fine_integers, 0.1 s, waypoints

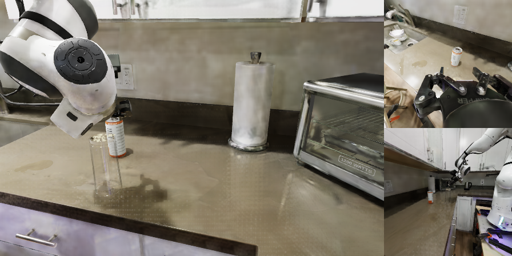R 498 -54 192, 64 56 -53, 67 -75 2, 88. Camera -1 -548 426, 84 39 -37, 42 -91 0
49825,-5435,19226,-23218,-9017,-13022,8780

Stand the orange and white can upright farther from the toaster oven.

52407,-4350,17951,-24089,-9799,-11570,8738
